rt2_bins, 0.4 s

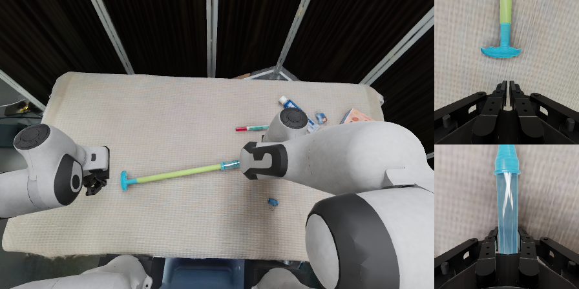R 440 -198 21, 0 0 -100, -96 -26 0, 25. L 288 357 82, -7 -2 -100, -96 -26 8, 6. Camera 151 -18 863, 36 1 -93, 8 -100 2

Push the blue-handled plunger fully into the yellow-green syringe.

0 129 128 128 128 129 128 255 128 128 128 128 128 128 237
